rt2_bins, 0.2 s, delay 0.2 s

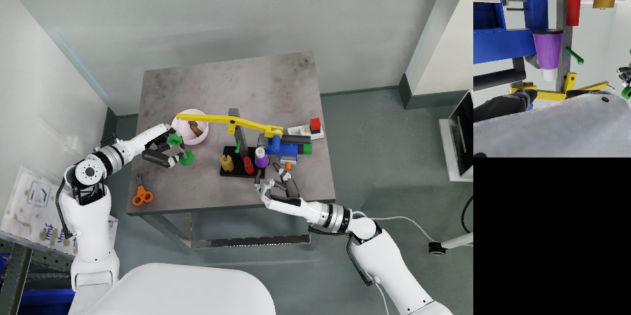R 477 -54 152, 88 47 5, -47 88 1, 32, tips -39 123 190, -45 173 208, -50 121 152, -70 125 143, -91 130 136. L 505 157 182, 2 -79 -61, 100 5 -3, 9, tips 22 106 200, 22 151 211, 33 118 159, 55 122 155, 77 127 151. Camera 123 -129 908, 44 18 -88, 9 -98 -15

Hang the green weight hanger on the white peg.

0 128 128 128 128 128 128 154 128 128 128 128 128 128 128 128 128 128 128 128 128 128 128 132 126 130 127 127 125 255 128 128 128 128 128 128 128 128 128 128 128 128 128 128 128
